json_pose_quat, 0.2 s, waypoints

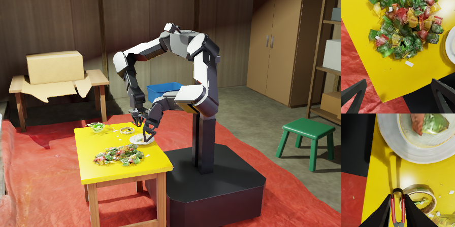R 365 -121 59, 0 0 -100, 97 25 0, 21. L 408 214 131, 30 -14 -94, -43 -90 0, 99. Base. Camera 836 1691 807, -33 -88 -34, -94 35 0
{"right": {"position": [0.365, -0.121, 0.059], "rotation": [0.001, -0.613, -0.790, 0.002], "gripper": 0.021}, "left": {"position": [0.408, 0.214, 0.131], "rotation": [0.039, 0.962, -0.215, 0.164], "gripper": 0.099}, "base": [0.000, 0.000, 0.000]}

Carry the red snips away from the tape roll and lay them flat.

{"right": {"position": [0.373, -0.118, 0.066], "rotation": [0.008, -0.551, -0.834, 0.007], "gripper": 0.014}, "left": {"position": [0.408, 0.214, 0.130], "gripper": 0.100}}
